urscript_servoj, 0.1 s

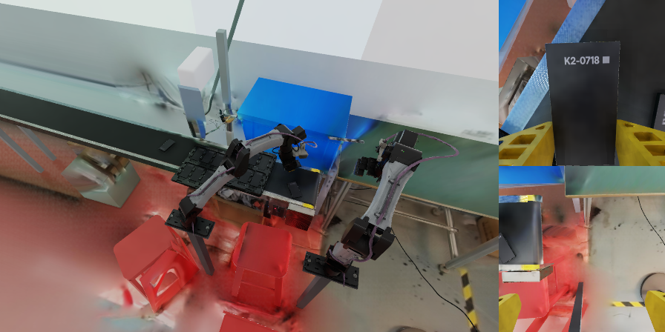R joints -13 77 97 -84 -7 -12, 271 -353 308, 45 2 -89, 0 -100 -2, 94. L joints -38 150 143 -71 3 16, 428 -34 54, 13 -17 -98, -81 -58 -1, 44. Camera -375 -95 1023, 59 20 -78, 32 -95 0
servoj([-0.2313, 1.3489, 1.6997, -1.4715, -0.1206, -0.2077]) # right
rq_move(0) # right
servoj([-0.6581, 2.6157, 2.4985, -1.2406, 0.0580, 0.2841]) # left
rq_move(137) # left

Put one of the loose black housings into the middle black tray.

servoj([-0.6270, 2.3529, 2.2476, -1.2802, 0.0321, 0.1600]) # left
rq_move(255) # left
